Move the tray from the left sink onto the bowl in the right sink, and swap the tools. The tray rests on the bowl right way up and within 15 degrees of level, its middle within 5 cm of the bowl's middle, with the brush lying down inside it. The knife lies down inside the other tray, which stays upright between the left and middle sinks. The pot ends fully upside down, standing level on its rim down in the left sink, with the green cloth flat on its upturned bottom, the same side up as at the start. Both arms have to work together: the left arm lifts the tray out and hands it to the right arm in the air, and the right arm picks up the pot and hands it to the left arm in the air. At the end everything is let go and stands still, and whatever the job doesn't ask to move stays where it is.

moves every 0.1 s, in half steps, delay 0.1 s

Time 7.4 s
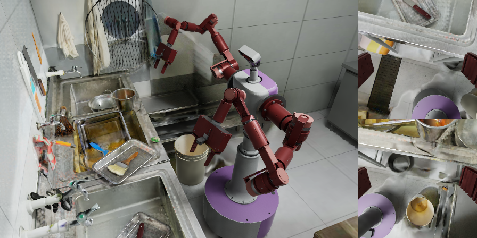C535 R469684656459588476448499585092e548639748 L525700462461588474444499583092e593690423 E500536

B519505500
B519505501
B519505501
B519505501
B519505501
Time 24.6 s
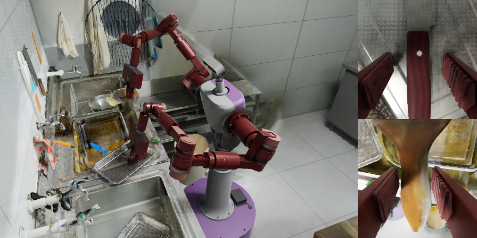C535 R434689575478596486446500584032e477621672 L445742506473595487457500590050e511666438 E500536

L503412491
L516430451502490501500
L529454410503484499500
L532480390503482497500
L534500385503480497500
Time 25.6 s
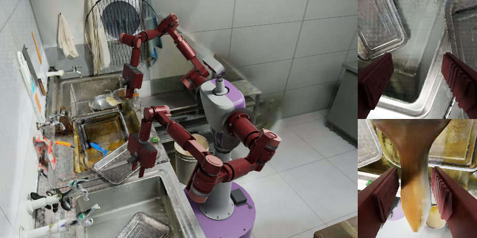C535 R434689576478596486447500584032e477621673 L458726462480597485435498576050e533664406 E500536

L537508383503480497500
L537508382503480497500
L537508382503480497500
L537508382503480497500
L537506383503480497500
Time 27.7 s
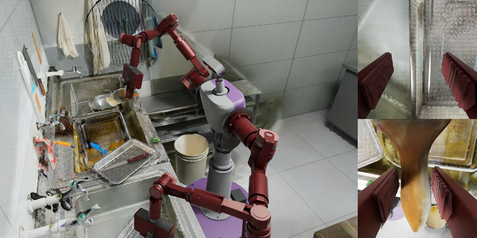C535 R434689575478596486446500584032e477621672 L478769399491598485412499548050e570691379 E500536

L503546503
L503554503
L502552501
L502546501
L502536501
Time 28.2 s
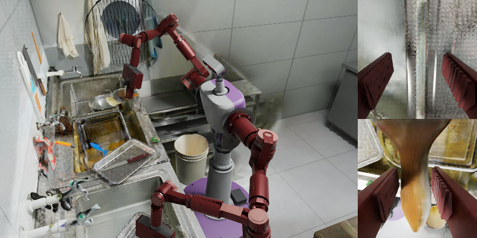C535 R434689575478596486446500584032e477621672 L479781399491598485412499548050e570695379 E500536

L500526500
L500514500502500501460
L502504501502500501460
L500500500500500500472
L500500500498500499479
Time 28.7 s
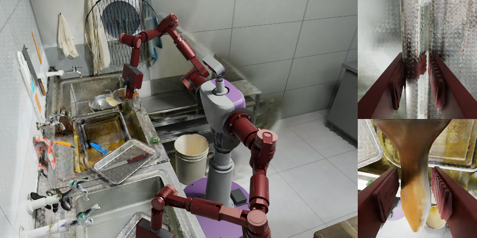C535 R434689575478596486446500584032e477621672 L478785400490598486412498548021e570696379 E500536

L500500500500502500479
L503500499500500500479
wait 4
L499478502
L499458502
L493438512500492500490
L489426524500486500482
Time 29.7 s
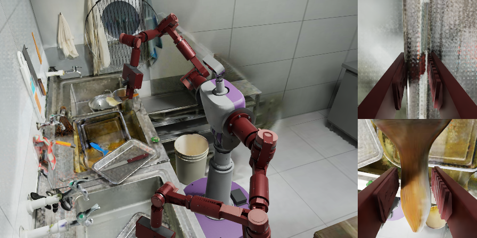C535 R434689575478596486446500584032e477621672 L478780400491598485411499546018e570694379 E500536

L490410522501488503484
L491396518501490503486
L495384509506496513488
L494372504510500525489
L496370499512500530489
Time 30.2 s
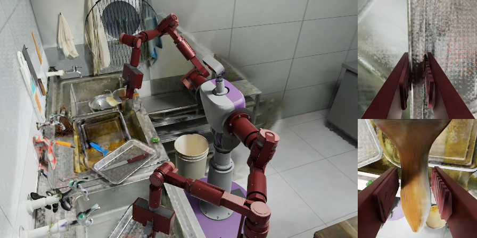C535 R434689576478596486446500584032e477621672 L477754405487598488408492539012e570686379 E500536

L496370499514500533490
L489378519512504530490
L484386537511510528490
L472428577507518515490
L461468609502524505490
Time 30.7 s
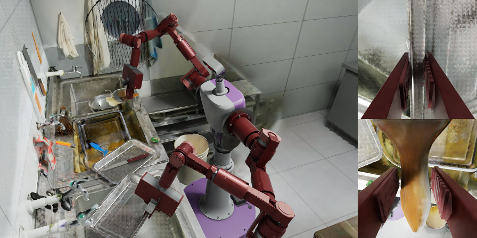C535 R434689575478596486446500584032e477621672 L474722410462592500416465541012e581682377 E500536

L458482623500526500490
L457484625500526500490
L457482627499528502490
L457484625500526500490
L457482625500524500490e413478544
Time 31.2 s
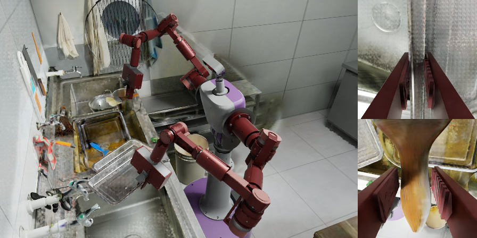C535 R434689575478596486446500584032e476621672 L464718442463592509428465560012e562674384 E500536

L457482625502526501490e413478551
L459482626502526501490
L461482626500524500490
L462482625499522502490
L461482626499522502490
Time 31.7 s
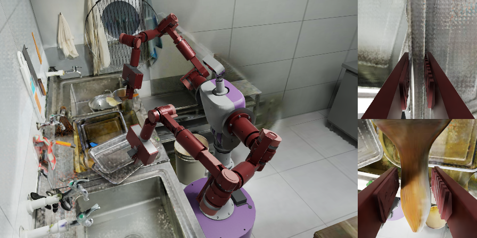C535 R434689575478596486446500584032e476621672 L453713475466592518443464574012e540667399 E500536

L463482627500522500490
L461480626500522500490
L467484611500520500490
L471486596500516500490
L480490565500512500490
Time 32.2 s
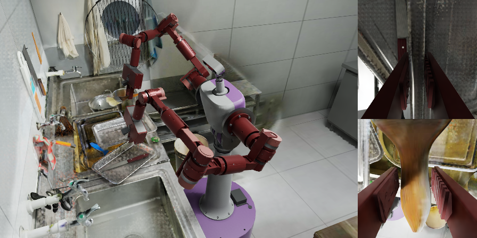C535 R434689575478596486446500584032e477621672 L443709506470592524458465584012e523661419 E500536

L488492544502508501490
L494496521
L499498508
hold
hold
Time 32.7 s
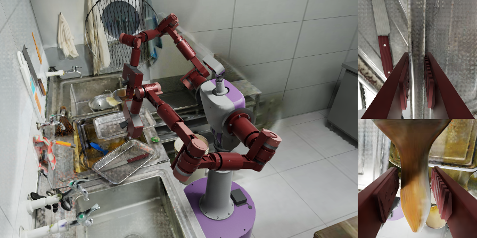C535 R434689575478596486446500584032e477621671 L441708514471592526463464585012e519660427 E500536

R506504483
R512506466503498499490
R521510444
R530512426
R536516409
R537520399502498501490
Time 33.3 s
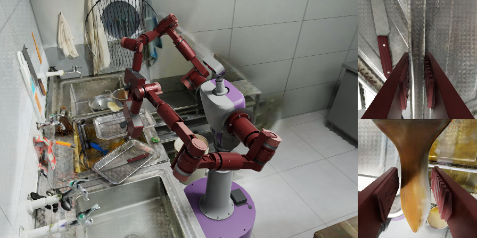C535 R439691562478597487446499584032e475619660 L441708515471592526463464585012e519660427 E500536

R528540412
R517558430
R505558457
R498554482
R498538495
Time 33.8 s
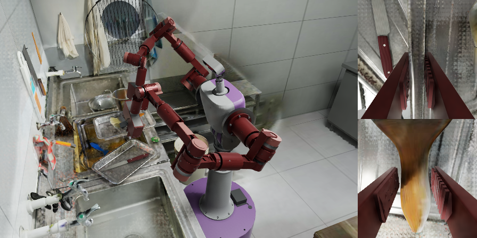C535 R444703543478597487445499584032e472619642 L441708514471592526463464585012e519660426 E500536

R499524497
R500516500 L500498500507500505490
R500512500 L499498502514500507490
R500506500 L497498501524498509490
L499496504530500511490
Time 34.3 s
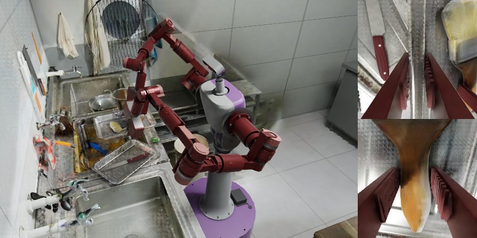C535 R443708543478597487445499584032e471621641 L441707515467588534465456582012e521663422 E500536

L499496502529500513490
L499498502529500513490
L500500500523500508490
L500500500513500505490
R500500500502498501522 L498500499508498503490
